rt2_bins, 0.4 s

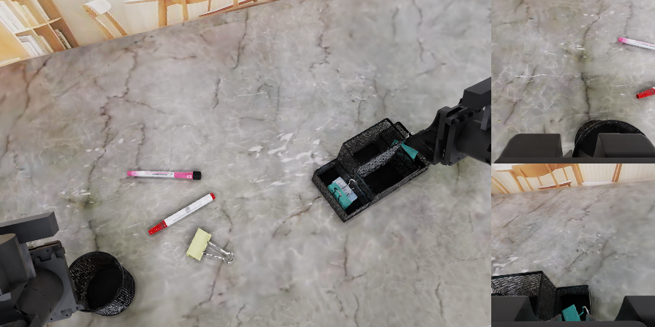R 422 -404 70, 81 34 -49, 27 -94 -21, 28. L 322 229 86, 58 -1 -81, -3 -100 -1, 6. Camera 147 1 742, 42 -12 -90, -27 -96 0

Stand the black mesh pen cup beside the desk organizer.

0 108 139 155 126 142 106 145 129 125 156 128 121 128 255
